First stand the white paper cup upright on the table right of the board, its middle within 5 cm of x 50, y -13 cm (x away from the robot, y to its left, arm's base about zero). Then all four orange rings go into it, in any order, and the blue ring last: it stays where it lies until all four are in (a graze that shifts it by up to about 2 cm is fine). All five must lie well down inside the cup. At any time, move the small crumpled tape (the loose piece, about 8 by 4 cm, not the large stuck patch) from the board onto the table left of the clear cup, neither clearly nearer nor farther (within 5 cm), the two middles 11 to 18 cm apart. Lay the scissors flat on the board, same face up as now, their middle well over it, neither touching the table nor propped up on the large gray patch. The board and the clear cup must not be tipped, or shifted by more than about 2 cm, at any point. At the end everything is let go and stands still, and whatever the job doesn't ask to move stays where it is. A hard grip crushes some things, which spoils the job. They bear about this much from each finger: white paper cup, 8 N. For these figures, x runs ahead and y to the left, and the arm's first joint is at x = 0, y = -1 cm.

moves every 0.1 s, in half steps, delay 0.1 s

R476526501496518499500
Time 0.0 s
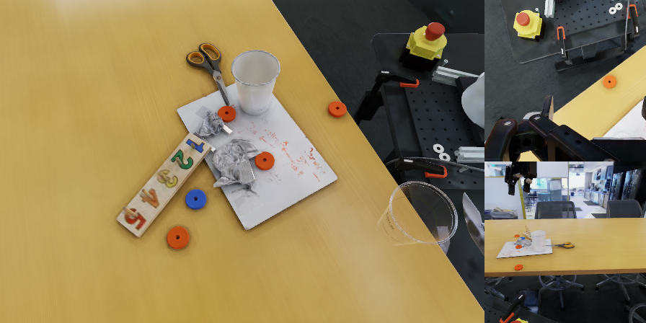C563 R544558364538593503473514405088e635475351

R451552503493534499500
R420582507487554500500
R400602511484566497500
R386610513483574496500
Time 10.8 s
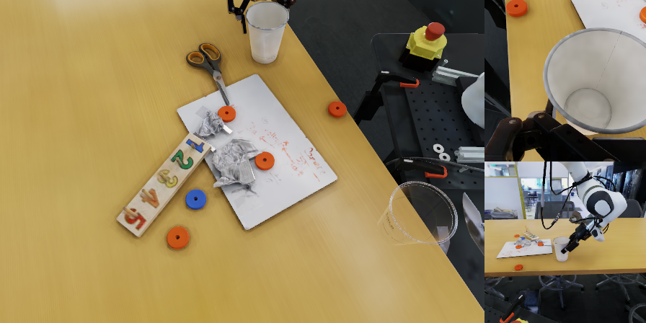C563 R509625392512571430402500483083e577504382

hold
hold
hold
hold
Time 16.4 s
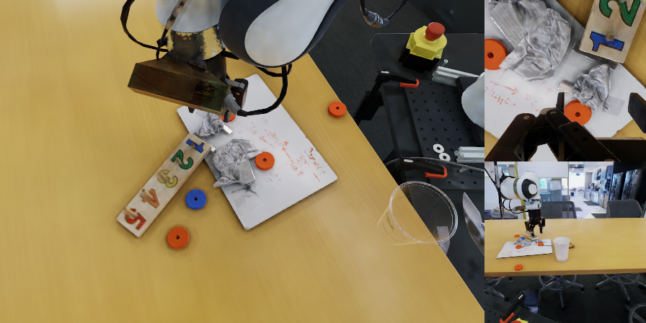C563 R481624337500600500405500532067e580493343

hold
R499518502
R500532503
R497544503
R493542502
R487544503
R483542502
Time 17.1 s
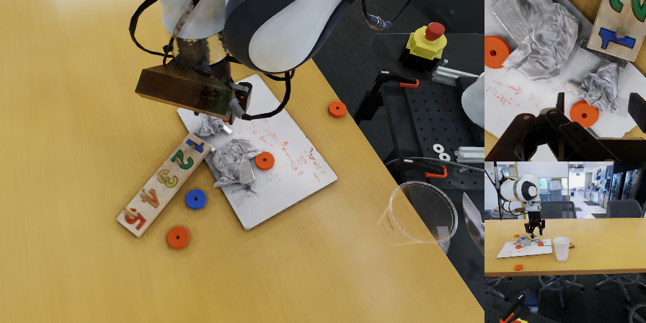C563 R483627338501600500405501533067e579494343

R483540502
R483532499
R483530499
R483530499
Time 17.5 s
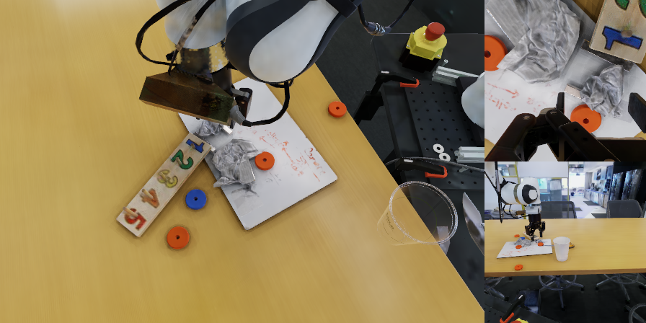C563 R483631338501600501405501532067e578495343

R483534499
R483534499
R483530499
R481524498
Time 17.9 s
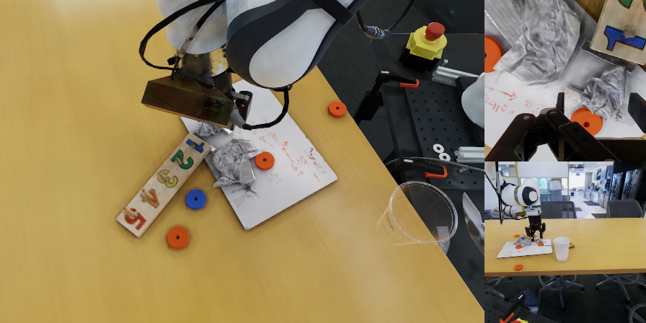C563 R483633338501600501405501532067e577496342

R481518498
R481516498
R481516498
R481516498
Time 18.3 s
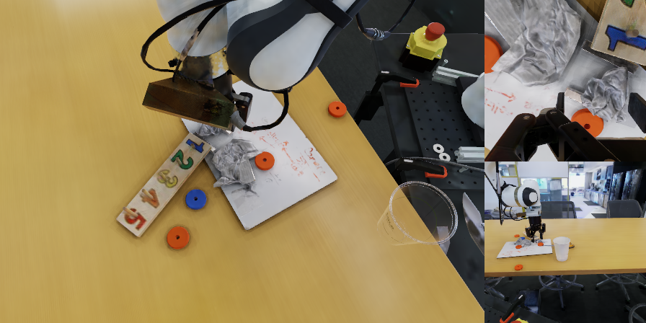C563 R483633338501600501405501532067e576497342

R484514497
R485512496
R489506494
R492502494
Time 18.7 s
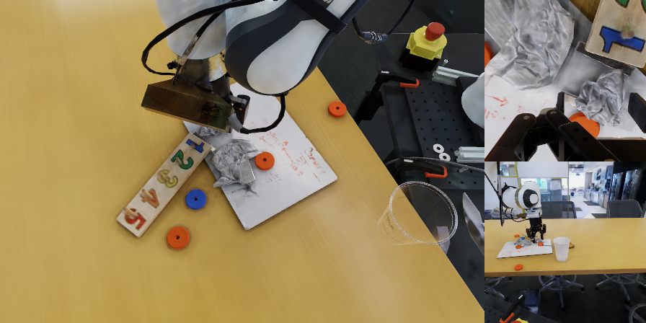C563 R482635338500600501406500533067e575498342

R497498495
hold
R503498500
R504498501
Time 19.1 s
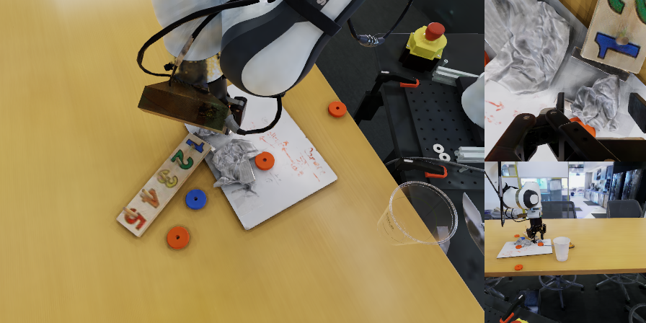C563 R481636338500600500405500532067e574499342

R504498501
R504498501
R504498501
R504498501
R504498501
R506498499
R506498499
R506498499
R506498499
R504498501
R504498501
R504498501500500497460
R503496500500500497460
R503496500501500498460
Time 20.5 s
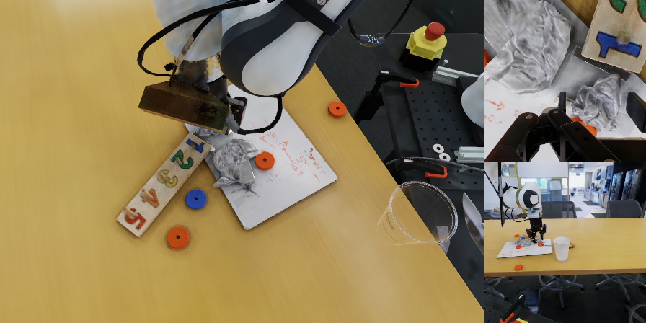C563 R481636338500600500405500532054e574498342

R500496500500500500460
R500498500500500500460
R500500500500500500460
R501466498500500500460
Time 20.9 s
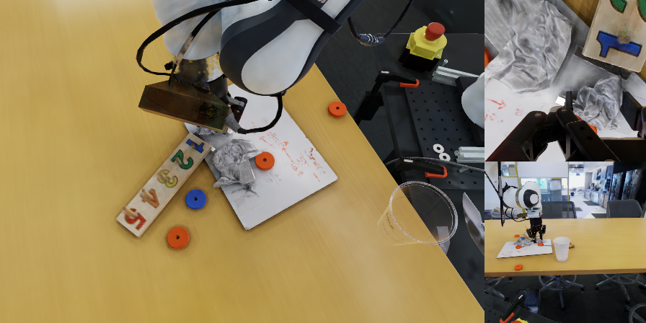C563 R481635338500600500405500532052e575498343

R501432498
R524396473500492500490
R546374450502484501490
R581392417502470501490
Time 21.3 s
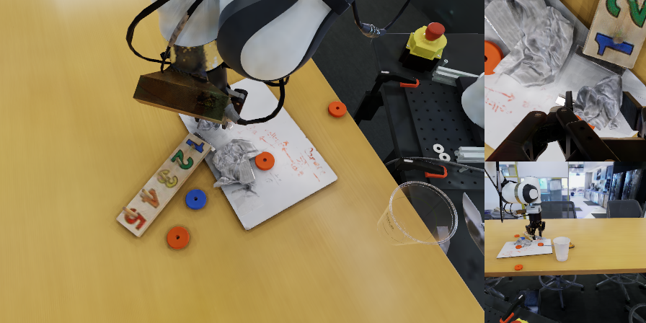C563 R482625335501600499405501530052e581493343

R610418394503462503490
R628446385504456501490
R632460386504454501490
R630464389503452503490
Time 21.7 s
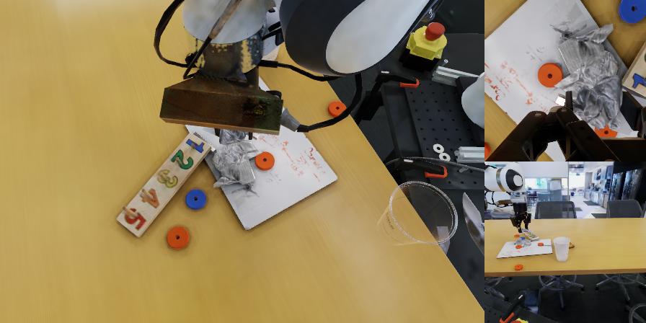C563 R495614318502600498401502513052e592485342

R625464395505452504490
R620460397503452505490
R617460395503454505490
R616458393503454505490
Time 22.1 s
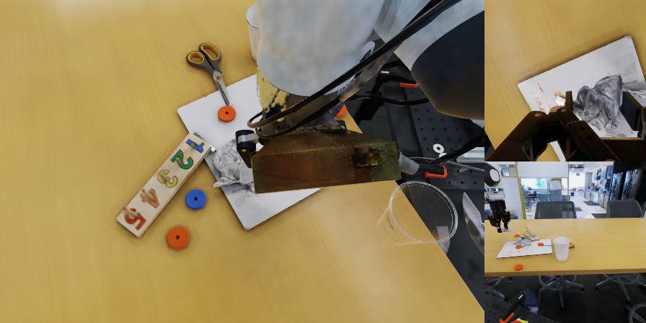C563 R515609299502600498401502488052e604480340

R615458395503454505490
R613464394502452504490
R611470392502452504490
R611488389502454504490
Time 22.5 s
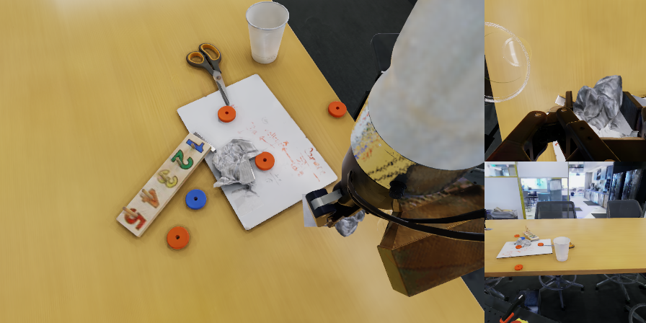C563 R533604280502600499406502465052e614477340

R611502387500454503490
R608522387500454503490
R604536386500454503490
R582576399499462504490
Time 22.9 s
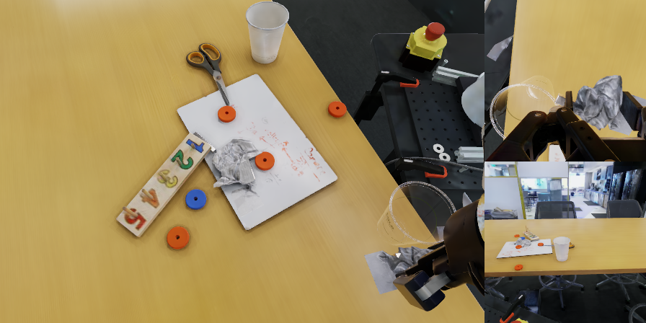C563 R553604263502600501418502443052e619477337

R559612412496470505490
R525646441497484503490
R502666463499494502490
R489644476
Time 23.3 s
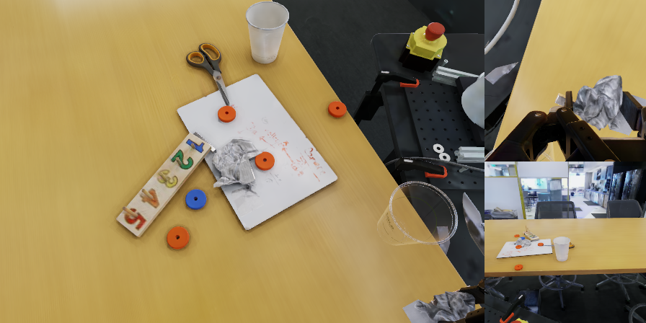C563 R564617252501600501428501431052e614479331

R485614480
R485580477
R483554473496502505490
R484532472495502506490
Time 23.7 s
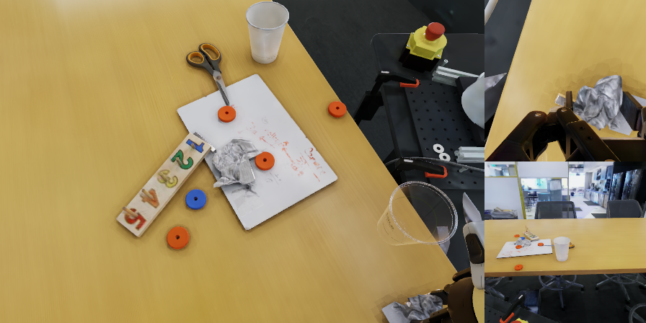C563 R564634253503600502429503430052e603485323

R485520475495502506490
R485512477498502506490
R486510479498502506490
R488510480498504506490
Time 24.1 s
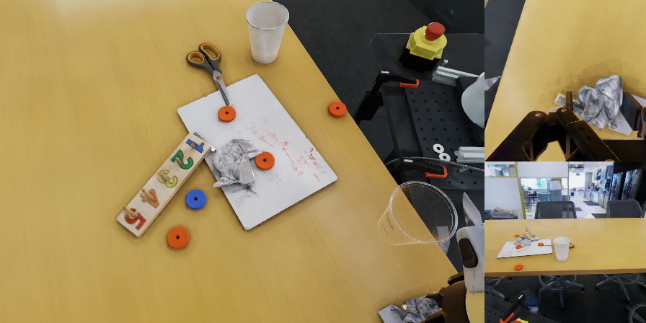C563 R564635252503600501429502430052e602486322

R488510480498504506490
R490512484
R493510489
R495506493
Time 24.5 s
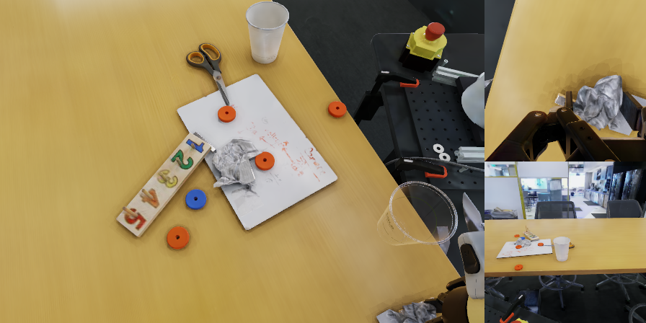C563 R563636250500600500428500431052e601487321

R497502497
hold
hold
hold
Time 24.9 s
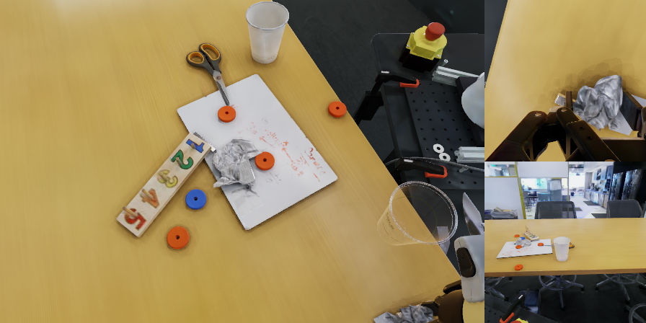C563 R562637249500600500428500431052e601488320

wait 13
R503500503
R503500503
hold
hold
hold
hold
R500500500500500497516
R500498500500500497516
R500498500500500497516
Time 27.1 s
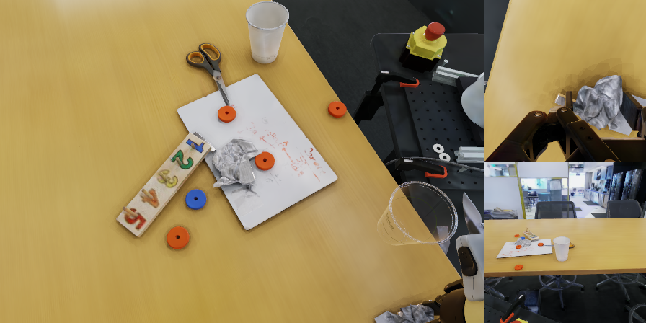C563 R562637250500600500428500431058e601487320

R500498500500500497509
R500464500500490497500
R499430502501480498500
R459408515501466498500
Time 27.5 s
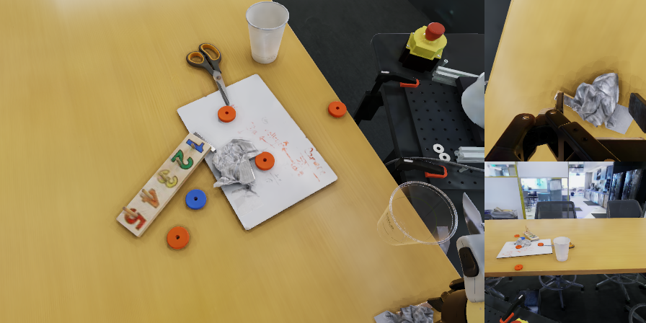C563 R563634249500600499430500428067e602486322

R421398531500458500500
R375426545500452500500
R349458555501450498500
R338488556503448497500
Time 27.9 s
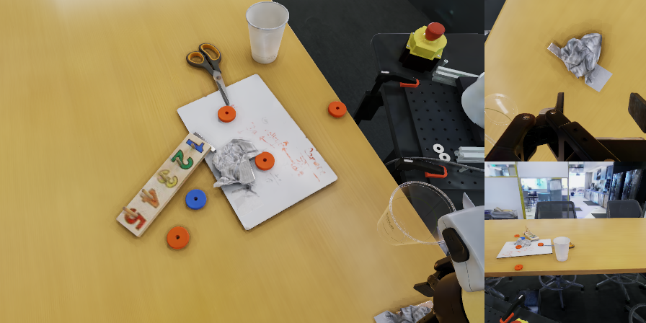C563 R550621254498600499446498416067e605483328

R332504551502448494500
R330512544502446494500
R325518540502446494500
R323520539502446494500
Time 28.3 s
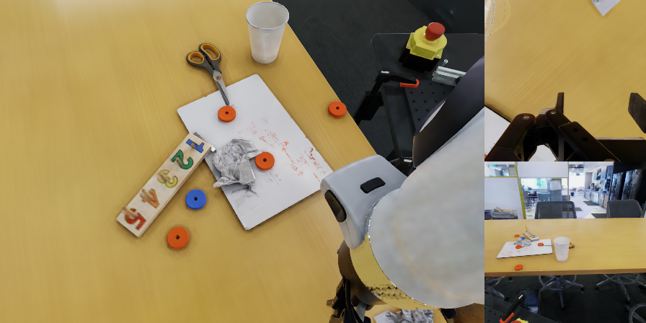C563 R526618264498600499469499405067e598485331

R321520539502446494500
R316520541503446497500
R314520541503446497500
R312522543503444497500
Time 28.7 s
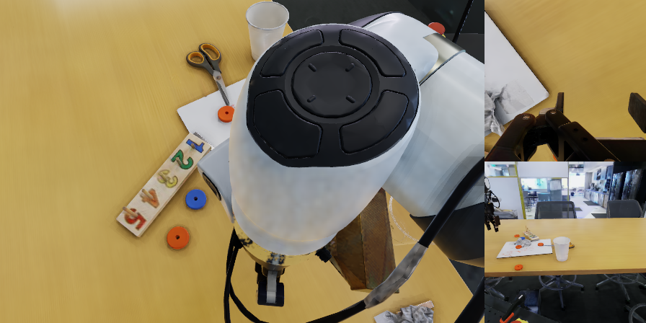C563 R498617273499600498498498400067e584493333

R312524543503444497500
R333548537503454497500
R355574529503462497500
R405602512503476497500
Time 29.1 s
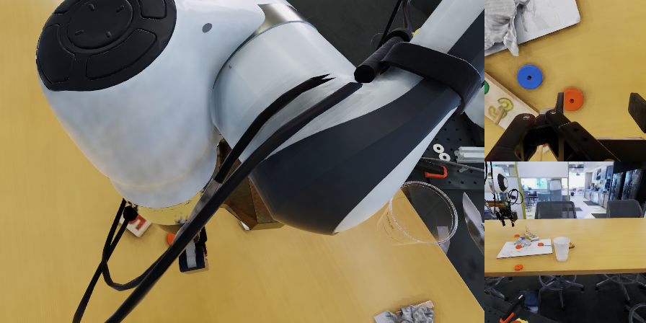C563 R477617280499600498520498402067e574502334

R443618500504484498500
R471610497504490498500
R481592498504494501500
R484568500503496503500
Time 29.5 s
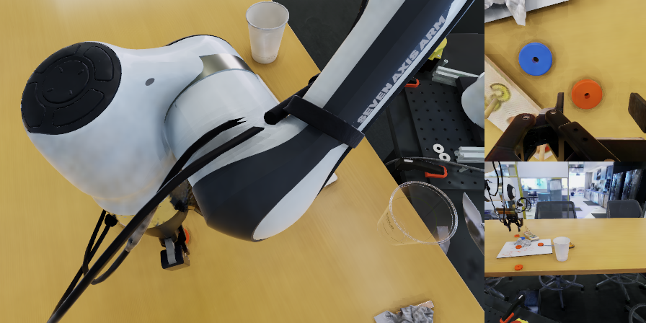C563 R471632282502600498527498404067e565513334

R485552503505496504500
R483536502505496504500
R483528502505496504500
R482524500503496505500
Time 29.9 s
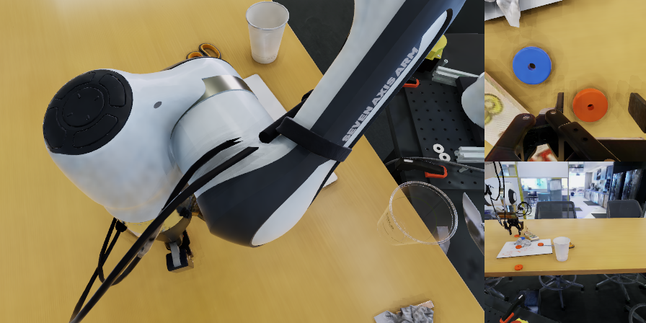C563 R471636282503600499527498404067e563515334

R482524500503496505500
R483524502505496504500
R487522500
R490516497
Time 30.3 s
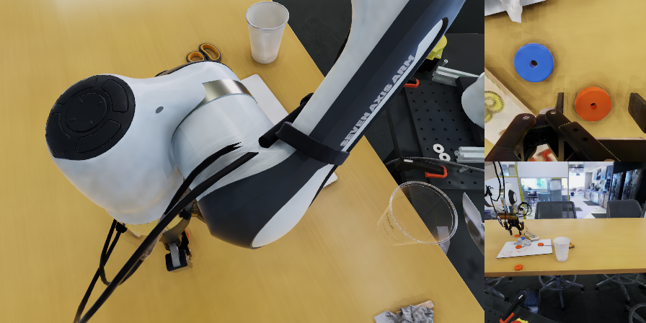C563 R470637283501600500528500404067e563516333

R493508496
R496502499
R499498502
R500496503
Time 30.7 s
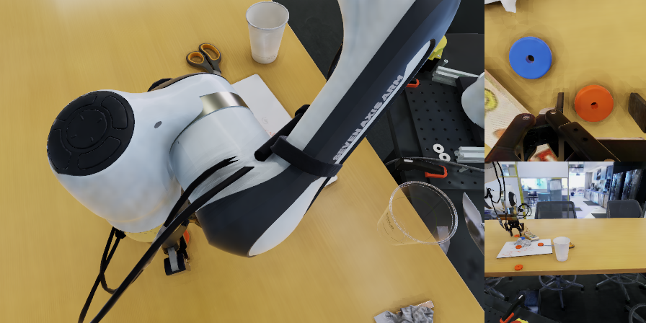C563 R468639282501600501529500404067e562518332

R503496503
R503498503
R504498501
R504498501
R504498501
R504498501
R504498501
R504498501
R504498501
R504498501
R504498501
R504498501
R504498501
R504498501
R504498501498500499460
